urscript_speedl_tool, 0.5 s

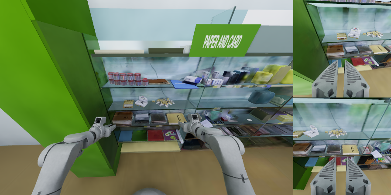R 306 548 504, 0 59 81, 100 0 0, 41. L -277 540 467, 8 59 80, 100 0 -10, 25. Base. Camera 638, 0 50 87, 100 0 0

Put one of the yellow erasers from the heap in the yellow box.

speedl(in_tool([0.000, 0.000, 0.000, 0.00, 0.00, 0.00]), a=5) # right
rq_move(170) # right
speedl(in_tool([0.000, 0.000, 0.000, 0.00, 0.00, 0.00]), a=5) # left
rq_move(203) # left
set_base([0.051, 0.013, 0.003])
